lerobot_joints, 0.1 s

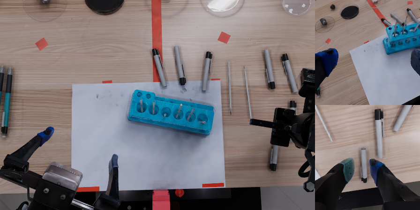R joints -10 28 -6 98 27 -20 -77, 191 -231 51, 9 -3 -100, -20 -98 1, 20. L joints 58 -16 1 122 6 -8 -2, 172 117 164, 83 -32 -45, -42 -89 -15, 94. Camera 157 8 698, 13 -1 -99, -3 -100 0
{"right_j1.pos": -9.9, "right_j2.pos": 28.2, "right_j3.pos": -5.8, "right_j4.pos": 98.2, "right_j5.pos": 27.0, "right_j6.pos": -19.7, "right_j7.pos": -77.1, "right_grip.pos": 21, "left_j1.pos": 57.7, "left_j2.pos": -15.8, "left_j3.pos": 0.6, "left_j4.pos": 122.0, "left_j5.pos": 6.5, "left_j6.pos": -8.0, "left_j7.pos": -2.2, "left_grip.pos": 100}

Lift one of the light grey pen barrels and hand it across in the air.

{"right_j1.pos": -12.5, "right_j2.pos": 28.6, "right_j3.pos": -5.0, "right_j4.pos": 99.7, "right_j5.pos": 27.5, "right_j6.pos": -19.6, "right_j7.pos": -76.2, "right_grip.pos": 20, "left_j1.pos": 57.7, "left_j2.pos": -15.8, "left_j3.pos": 0.6, "left_j4.pos": 122.0, "left_j5.pos": 6.5, "left_j6.pos": -8.0, "left_j7.pos": -2.2, "left_grip.pos": 100}
